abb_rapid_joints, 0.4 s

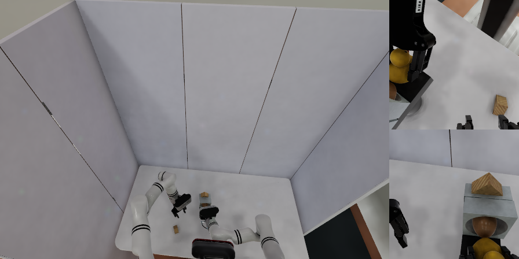R joints 55 113 -154 -105 6 90 93, 356 -7 134, 65 13 -75, 17 -99 -2, 40. L joints -69 -89 137 39 79 83 298, 348 146 126, -23 -20 -95, -60 80 -3, 41. Camera -70 64 1353, 67 0 -74, 1 -100 1
T_ROB_R: MoveAbsJ [55.0,112.7,-153.9,-104.8,5.9,90.2,92.5], vmax, fine, tool0;
T_ROB_R: g_MoveTo 39.9;
T_ROB_L: MoveAbsJ [-68.6,-89.4,137.0,39.3,79.4,83.5,298.3], vmax, fine, tool0;
T_ROB_L: g_MoveTo 41.3;

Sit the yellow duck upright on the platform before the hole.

T_ROB_R: MoveAbsJ [55.0,113.2,-154.5,-101.8,5.6,87.0,92.5], vmax, fine, tool0;
T_ROB_R: g_MoveTo 0.0;
T_ROB_L: MoveAbsJ [-65.2,-90.1,139.3,42.2,82.7,82.0,306.9], vmax, fine, tool0;
T_ROB_L: g_MoveTo 42.1;
